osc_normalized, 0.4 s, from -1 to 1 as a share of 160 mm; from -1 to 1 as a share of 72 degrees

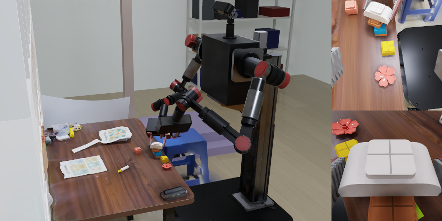R 373 -28 58, 43 74 -51, 86 -50 0, 63. L 369 140 183, -7 -68 -73, -100 10 0, 69. Camera 946 1676 904, -32 -88 -34, -94 34 0

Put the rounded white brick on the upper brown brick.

[-0.001, 0.002, 0.001, 0.000, 0.000, 0.000, -1.00, 0.000, 0.000, 0.000, 0.000, 0.000, 0.000, -0.96]
